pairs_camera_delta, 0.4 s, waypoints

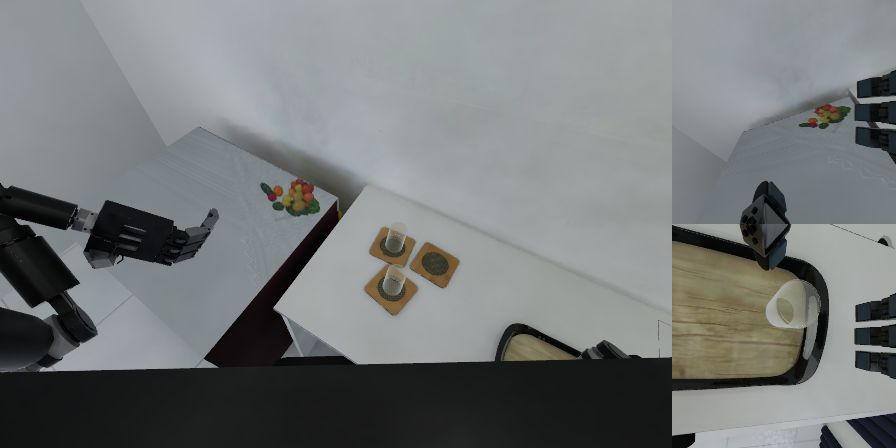R 820 455 719, -17 50 85, -38 -83 41, 114, tips -111 -43 143, -160 -172 130, -136 -195 130, -108 -213 123. L -436 -6 715, -32 -54 78, 95 -20 25, 114, tips -112 41 144, -161 174 130, -136 197 129, -110 216 121. Base. Camera 1006, 0 -59 -81

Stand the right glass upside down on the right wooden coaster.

R: position x=-2 y=+41 z=+55 rotation rx=-0.1 ry=-0.1 rz=+0.0 thumb thumb_x=+1 thumb_y=-1 thumb_z=+0 index index_x=+0 index_y=+1 index_z=+0 middle middle_x=+0 middle_y=+1 middle_z=+0 ring ring_x=+0 ring_y=+1 ring_z=+0 | L: position x=+0 y=+0 z=+0 thumb thumb_x=+0 thumb_y=+0 thumb_z=+0 index index_x=+0 index_y=+0 index_z=+0 ring ring_x=+0 ring_y=+0 ring_z=+0 | base forward=+0 left=+0 turn_left=+0.0
